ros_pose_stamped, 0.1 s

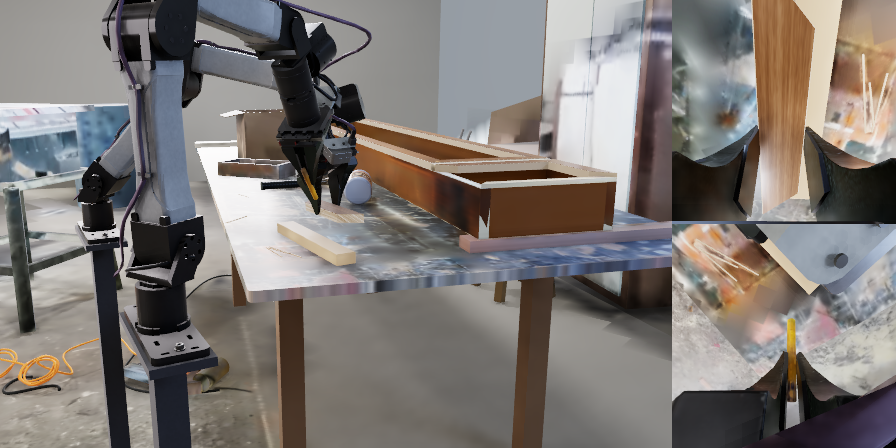R 298 -125 169, 37 31 -87, 68 -73 3, 7. L 395 4 82, 4 -40 -92, -100 2 -6, 37. Camera -151 -1103 331, 44 87 -23, 89 -46 -1
right_pose: {position: {x: 0.2983, y: -0.1245, z: 0.1685}, orientation: {x: -0.899, y: -0.359, z: -0.239, w: 0.077}}
right_gripper: {position: 0.0074}
left_pose: {position: {x: 0.3949, y: 0.0044, z: 0.0819}, orientation: {x: 0.681, y: -0.703, z: 0.163, w: 0.126}}
left_gripper: {position: 0.0370}

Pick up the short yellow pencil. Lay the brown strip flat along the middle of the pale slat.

right_pose: {position: {x: 0.2984, y: -0.1246, z: 0.1685}, orientation: {x: -0.899, y: -0.359, z: -0.238, w: 0.077}}
right_gripper: {position: 0.0000}
left_pose: {position: {x: 0.3905, y: 0.0192, z: 0.0733}, orientation: {x: 0.688, y: -0.701, z: 0.129, w: 0.137}}
left_gripper: {position: 0.0000}
